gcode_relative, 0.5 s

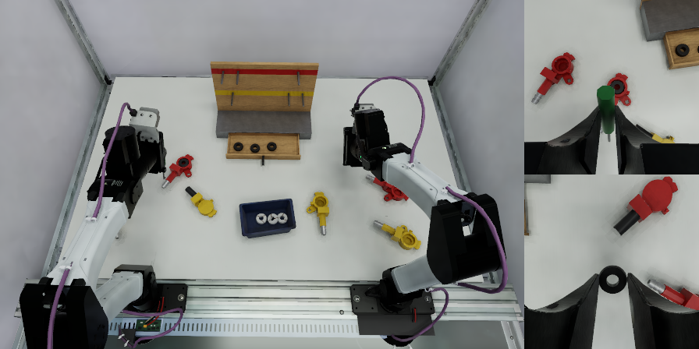R 368 -231 102, 69 1 -72, 3 -100 1, 30. L 330 278 175, 87 -13 -47, -15 -99 -1, 15. Camera -174 16 938, 50 0 -87, 1 -100 0

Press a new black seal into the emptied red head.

T1 G91 G1 X-25.4 Y-53.5 Z-2.3 A0.5 B0.2 C7.6 S0.0
T2 G91 G1 X0.0 Y0.0 Z0.0 A0.0 B0.0 C0.0 S0.0
